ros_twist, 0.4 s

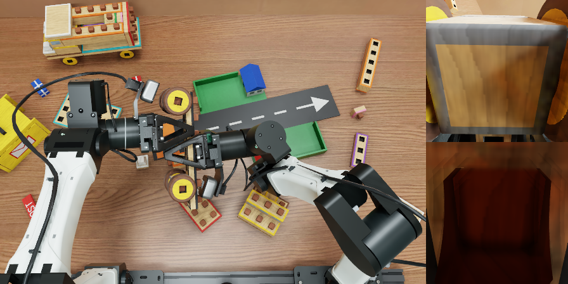R 242 114 252, -17 98 13, -44 -19 88, 28. L 285 84 267, 13 -97 -21, -43 -24 87, 51. Camera 31 40 899, 34 -1 -94, -2 -100 0

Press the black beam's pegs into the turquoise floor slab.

right_twist: {linear: {x: 0.000, y: 0.000, z: 0.000}, angular: {x: 0.00, y: 0.00, z: 0.00}}
right_gripper: {position: 0.000}
left_twist: {linear: {x: 0.007, y: 0.007, z: 0.004}, angular: {x: -0.01, y: -0.01, z: 0.02}}
left_gripper: {position: 0.051}
